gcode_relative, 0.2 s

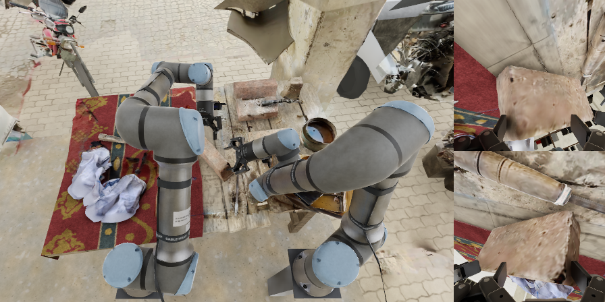R 423 8 101, 13 72 -69, -94 -13 -31, 87. L 526 99 101, -73 -1 -69, -28 -91 31, 88. Camera -106 16 990, 54 -1 -84, 0 -100 1

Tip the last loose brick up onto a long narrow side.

T1 G91 G1 X-0.5 Y-3.2 Z-0.2
T2 G91 G1 X3.6 Y-0.3 Z-0.1
